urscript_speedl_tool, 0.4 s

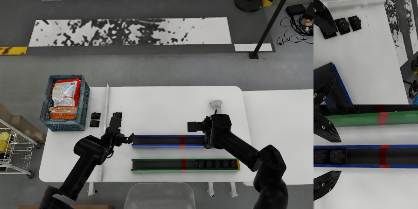R 253 1295 426, -1 100 0, 1 0 100, 72. L -190 1279 473, 25 79 56, 92 -1 -39, 94. Camera 1362, -1 90 45, 100 1 0

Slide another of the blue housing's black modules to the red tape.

speedl(in_tool([0.002, 0.001, -0.001, 0.00, 0.01, 0.00]), a=5) # right
rq_move(58) # right
speedl(in_tool([0.015, 0.122, 0.010, -0.44, 0.02, 0.56]), a=5) # left
rq_move(0) # left
